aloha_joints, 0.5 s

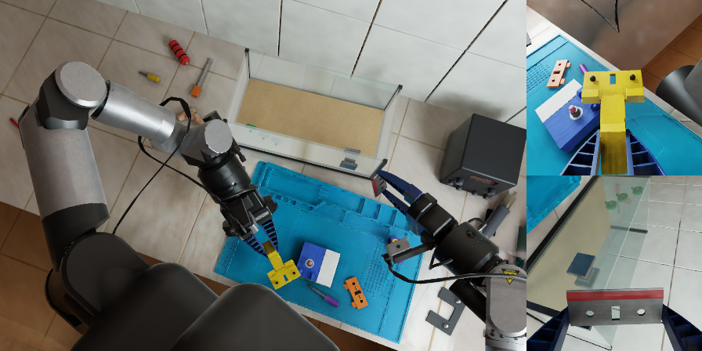R joints -45 -52 35 -83 54 -50 -82, 463 -33 176, 17 92 -35, -4 36 93, 76. L joints -71 78 -101 -113 163 37 -137, 220 70 86, -23 -83 -51, -91 37 -18, 20. Camera 127 12 1055, 21 17 -96, 64 -77 0
[-1.239, 1.364, -1.766, -1.972, 2.840, 0.640, -2.393, 0.20, -0.778, -0.916, 0.615, -1.453, 0.936, -0.880, -1.436, 0.74]

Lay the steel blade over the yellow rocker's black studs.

[-1.053, 1.471, -1.758, -1.971, 2.975, 0.396, -2.483, 0.00, -0.778, -0.916, 0.615, -1.453, 0.936, -0.880, -1.436, 0.34]
